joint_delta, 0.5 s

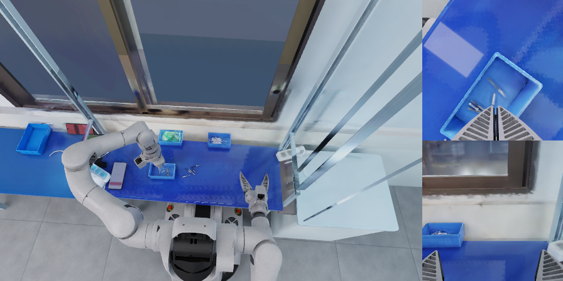R joints -144 4 8 -166 5 -25 7, 349 -255 196, 92 1 -39, 0 -100 -2, 119. L joints -38 59 122 -116 84 -71 -5, 409 250 87, 2 -1 -100, 80 60 1, 2. Camera -99 -42 1415, 46 1 -89, 5 -100 1

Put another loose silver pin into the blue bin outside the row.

L457520556462702520690498
